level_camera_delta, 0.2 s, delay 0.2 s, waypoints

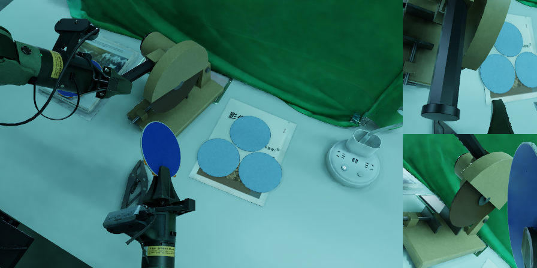R -73 593 230, -1 -3 100, 81 -59 -1, 3. L -158 500 375, 55 76 35, 81 -36 -46, 39. Camera 829, 1 88 47, 100 -1 0

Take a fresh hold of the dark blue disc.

R498500499501498500497 L530520410438476487487
